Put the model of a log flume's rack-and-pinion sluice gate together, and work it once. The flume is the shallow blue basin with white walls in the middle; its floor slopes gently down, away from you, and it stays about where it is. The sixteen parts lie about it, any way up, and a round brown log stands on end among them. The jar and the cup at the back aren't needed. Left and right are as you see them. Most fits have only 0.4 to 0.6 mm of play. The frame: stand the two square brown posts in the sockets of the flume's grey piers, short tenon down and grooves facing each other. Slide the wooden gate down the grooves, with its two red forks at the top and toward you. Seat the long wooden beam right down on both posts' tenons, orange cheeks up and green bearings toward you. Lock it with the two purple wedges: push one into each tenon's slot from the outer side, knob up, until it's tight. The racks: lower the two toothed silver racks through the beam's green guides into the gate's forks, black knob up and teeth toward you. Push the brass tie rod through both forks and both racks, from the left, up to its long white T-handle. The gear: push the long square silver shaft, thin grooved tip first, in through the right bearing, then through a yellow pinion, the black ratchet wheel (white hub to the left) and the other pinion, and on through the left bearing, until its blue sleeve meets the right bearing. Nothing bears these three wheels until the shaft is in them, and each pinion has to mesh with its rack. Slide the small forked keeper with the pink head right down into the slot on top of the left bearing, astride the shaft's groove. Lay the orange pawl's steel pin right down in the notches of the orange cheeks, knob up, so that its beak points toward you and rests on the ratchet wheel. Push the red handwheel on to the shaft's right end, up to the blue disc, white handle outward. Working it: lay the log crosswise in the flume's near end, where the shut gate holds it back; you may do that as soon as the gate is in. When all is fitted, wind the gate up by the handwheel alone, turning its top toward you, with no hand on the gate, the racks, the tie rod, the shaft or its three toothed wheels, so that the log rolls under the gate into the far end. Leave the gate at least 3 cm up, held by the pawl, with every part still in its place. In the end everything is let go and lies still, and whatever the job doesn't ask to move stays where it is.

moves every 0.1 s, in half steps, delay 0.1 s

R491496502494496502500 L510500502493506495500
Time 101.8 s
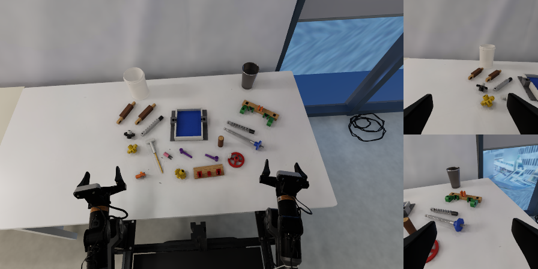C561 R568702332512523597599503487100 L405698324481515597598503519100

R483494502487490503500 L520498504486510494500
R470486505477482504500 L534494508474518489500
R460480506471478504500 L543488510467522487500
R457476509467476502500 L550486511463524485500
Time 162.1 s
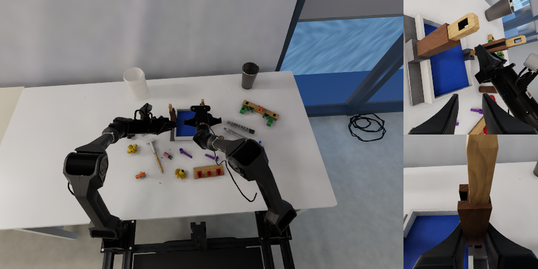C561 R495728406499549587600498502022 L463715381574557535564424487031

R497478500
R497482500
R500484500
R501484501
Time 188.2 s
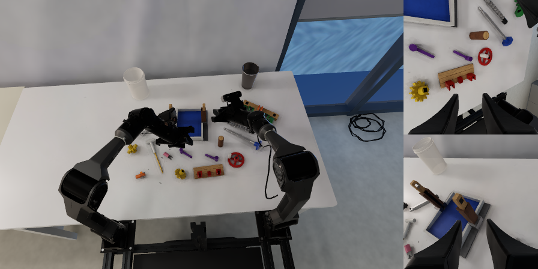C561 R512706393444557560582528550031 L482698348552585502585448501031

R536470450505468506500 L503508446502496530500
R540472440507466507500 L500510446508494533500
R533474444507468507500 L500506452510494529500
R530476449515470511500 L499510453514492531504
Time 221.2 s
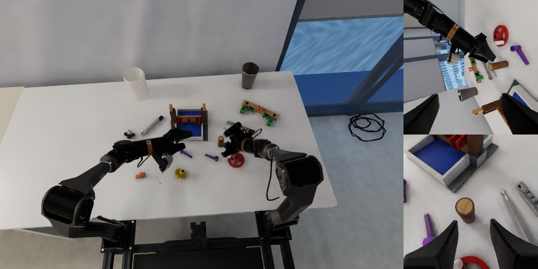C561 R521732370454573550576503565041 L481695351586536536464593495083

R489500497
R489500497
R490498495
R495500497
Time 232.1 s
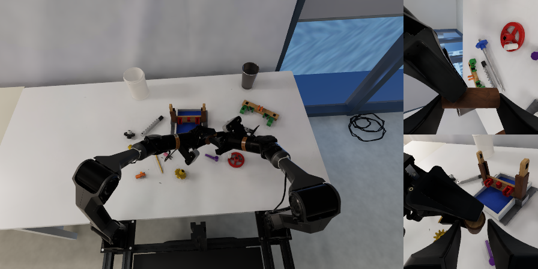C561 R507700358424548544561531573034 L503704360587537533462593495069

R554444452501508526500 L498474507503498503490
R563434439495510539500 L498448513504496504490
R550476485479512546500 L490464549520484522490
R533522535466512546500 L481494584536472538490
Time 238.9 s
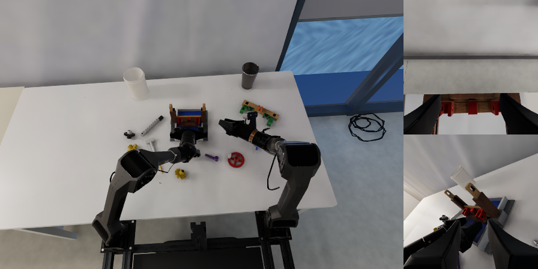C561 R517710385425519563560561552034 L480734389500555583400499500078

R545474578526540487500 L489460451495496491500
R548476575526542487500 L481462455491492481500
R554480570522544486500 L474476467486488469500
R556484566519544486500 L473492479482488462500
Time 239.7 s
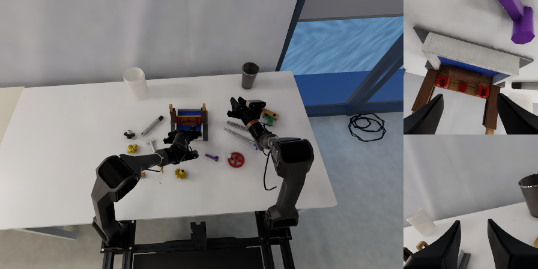C561 R533701408467505594588537529034 L474726381508563578405528487069

R567506537500546482500 L475508487477484453494
R568512531497548481500 L477506486477482453500
R565520522491548484500 L480506483477482453494
R566526517488546484500 L481504482476482455495
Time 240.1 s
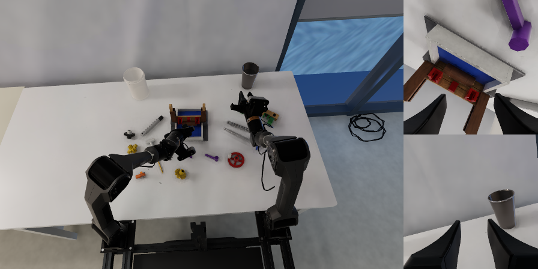C561 R543701413490506599595529508034 L471727381514567573414545475063

R562534509482544486500 L483504481476482455494
R559540503480542486500 L484504482476482455500
R551548495472540487500 L486506481474480453494
R546556489469540490500 L487506482474482453495
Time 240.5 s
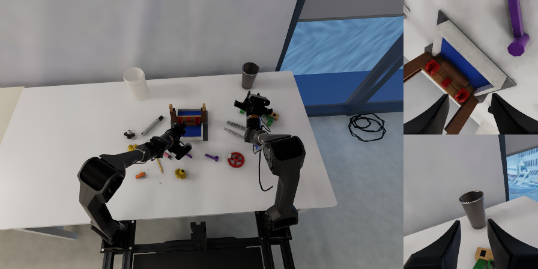C561 R553706415515513598596520482034 L467727379522571567429559461055

R538564482464536492500 L490504482473480454495
R531570478461532495500 L493502483473480454500
R519578473458528498500 L495500483473480454500
R510582469456526502500 L495500483471480456500
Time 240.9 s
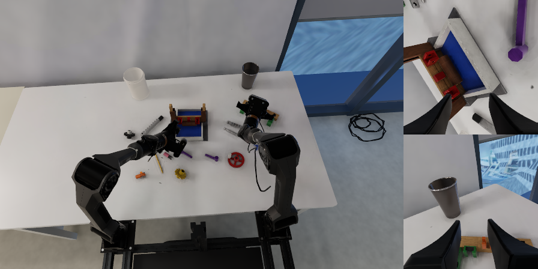C561 R560716412538531587590509457034 L464728378532573561453568444050

R507584481460520503500 L495500486471482456500
R510584494463514506500 L497500487471482456500
R512566511476506506500 L498498489471482456500
R513544521487502503500 L499498490471480456500
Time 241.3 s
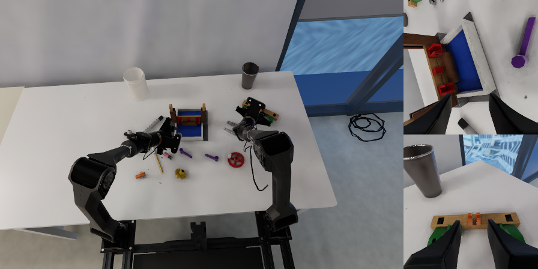C561 R561728409546546576585501448034 L463728378539573556471568432050

R512522516 L500498494470480454500
R506510510 L500498497470480454500
R501504504 L501498501470480454500
R500504503 L502494506470480454500
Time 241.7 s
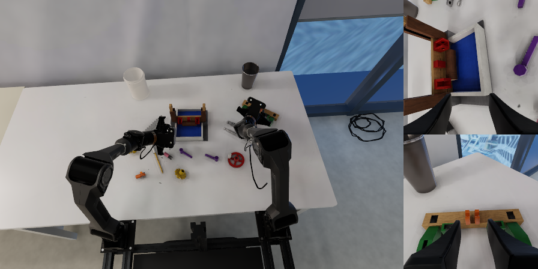C561 R563731411547548574584500446034 L461728378550571550496560420050

R500504503 L501490510470482454500
R500504503 L499488511472482453500
L498488513472482453500
L495486512472482453500
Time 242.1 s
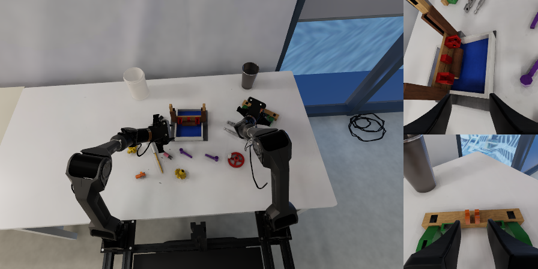C561 R563732411547549574585500447034 L460727380558567547514548414050

L494482514473482452500
L492478515473482452500
L491476516474484453500
L491476514477486456500
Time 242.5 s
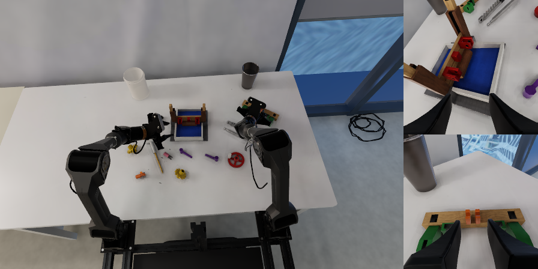C561 R563732412546549574585500447034 L458726383567560545533531411050

L492478509482490465500
L495480507486492469500
L495480507488492471500
L494478508488492471500
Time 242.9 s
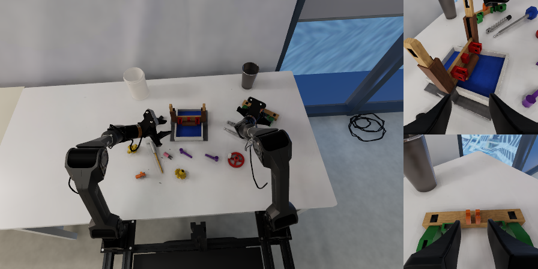C561 R563732412546549574585500447034 L456724385573553544543515411050

L494478508489494472500
L494480505490494477500
L496480504491496478500
L499484501494496481500
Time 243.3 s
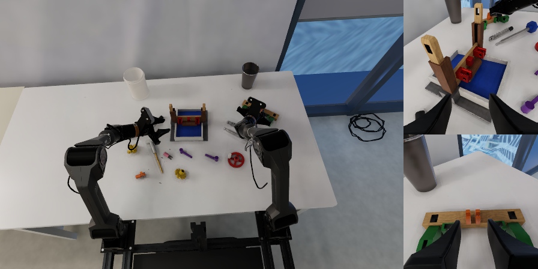C561 R563732412546549574585500447034 L454723386575548544547507412050

L501486501498498486500
L503488500498500489500
L503488500499500490500
L503488500499500490500
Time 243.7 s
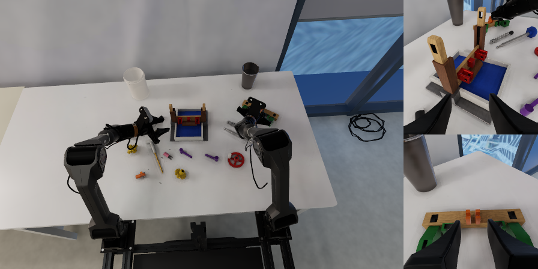C561 R563732412546549574585500447034 L454722387576547545548504413050

L503488497500500492500
L501492499499500493500
L501496499
hold
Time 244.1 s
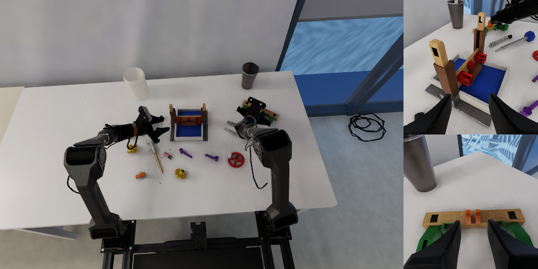C561 R563732412546549574585500447034 L454721387578544544548503412050

hold
hold
hold
R506508513
R515516526
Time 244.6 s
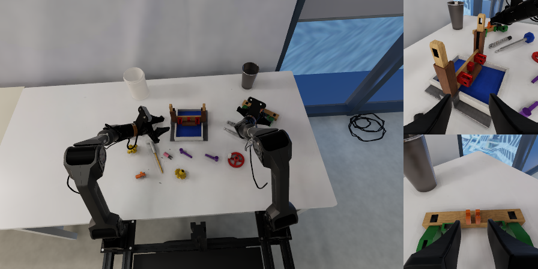C561 R563732412546549574585500447034 L454721387578544544548502413050

R521522535
R523524538
R519520534
R514516528
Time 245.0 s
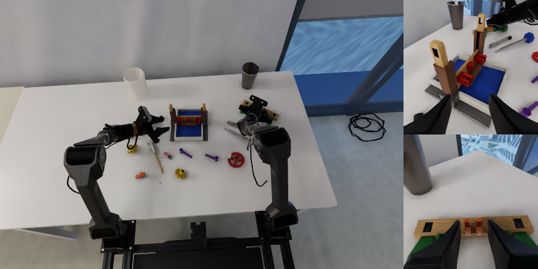C561 R566736417546549574585500447034 L454721386578544544548502413050

R506510516
R502504509
hold
hold
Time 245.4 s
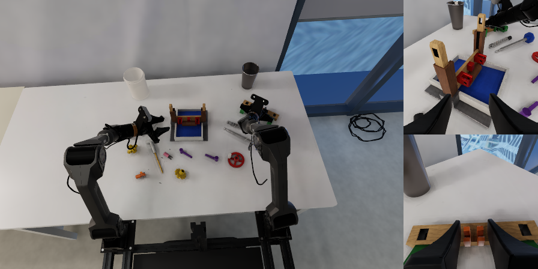C561 R568738420546549574585500447034 L454721386578544544548502413050

hold
hold
R499500501500498500466
R499500501500498500466
R500500500500498500479
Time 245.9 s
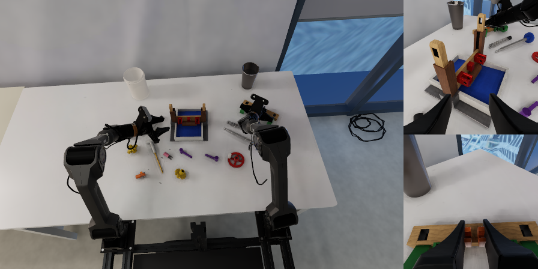C561 R568738420546549574585500447022 L454721386578544544548502413050

R499500499500500500479
R499500499500500500479
R500476497
R500450497
R500438497
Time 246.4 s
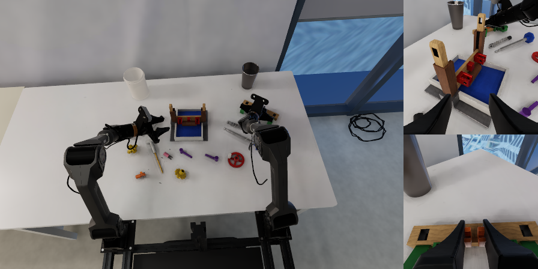C561 R567737420545550574586500448022 L454721386578544544548502413050

R501426499
R503442500
R503460500
R501472501
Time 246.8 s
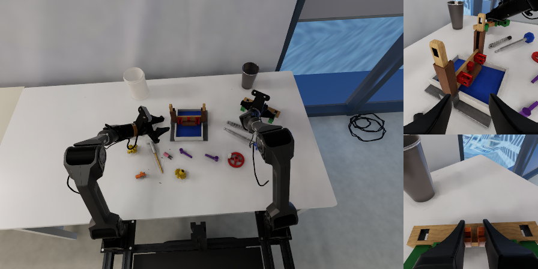C561 R567731420545551574586499449022 L454721386578544544548502413050

R500478503
R500478503
R500476503
R500480503
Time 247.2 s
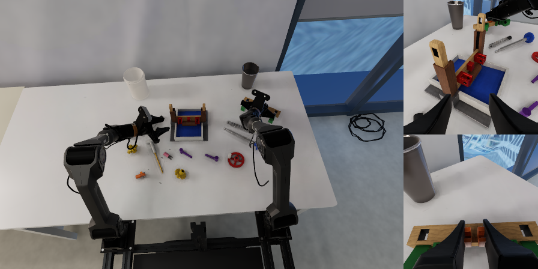C561 R567730420545551574586499448022 L454721386578544544548502413050

R500486503
R501492501
hold
hold
